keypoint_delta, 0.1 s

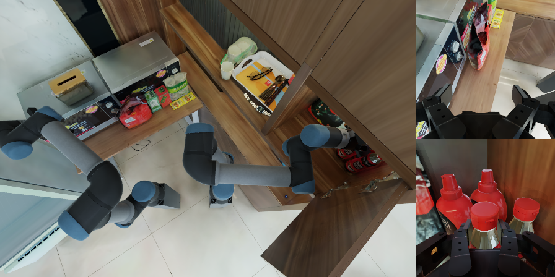R 618 701 265, 94 35 5, 6 0 -100, 36. L -707 884 421, 41 79 46, 74 1 -67, 85. Camera 1312, 0 93 37, 100 0 0

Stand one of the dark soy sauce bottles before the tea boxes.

R466484497505497448498497519 L500500500500500500500500500
